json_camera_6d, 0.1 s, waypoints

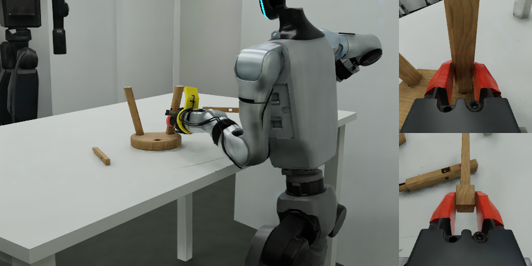R 169 -67 1554, -87 40 29, 25 -14 96, 18. L -73 -31 1432, -46 0 89, 88 13 46, 19. Camera 352, 1 -97 -23
{"right": {"position": [0.169, -0.067, 1.554], "rotation": [-0.421, -0.907, -0.025, 0.250, -0.143, 0.958], "gripper": 0.018}, "left": {"position": [-0.073, -0.031, 1.432], "rotation": [0.112, -0.992, 0.060, 0.880, 0.128, 0.458], "gripper": 0.019}}

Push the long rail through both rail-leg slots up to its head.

{"right": {"position": [0.140, -0.072, 1.481], "rotation": [-0.427, -0.888, -0.169, -0.091, -0.144, 0.985], "gripper": 0.000}, "left": {"position": [-0.072, -0.029, 1.432], "rotation": [0.095, -0.994, 0.058, 0.854, 0.111, 0.509], "gripper": 0.000}}
